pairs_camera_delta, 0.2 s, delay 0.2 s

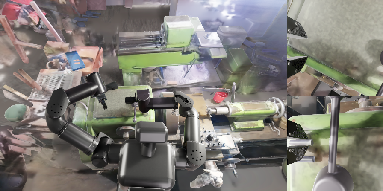R 6 127 1282, 6 55 83, -7 -83 55, 13. L -296 78 1193, -3 57 82, 48 73 -49, 39. Camera 1154, 2 -56 -83

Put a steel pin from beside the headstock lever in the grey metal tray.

R: position x=+23 y=-8 z=-32 rotation rx=-0.2 ry=+0.0 rz=-0.1 grip=-13 | L: position x=+0 y=+0 z=+0 rotation rx=+0.1 ry=+0.0 rz=+0.1 grip=+2
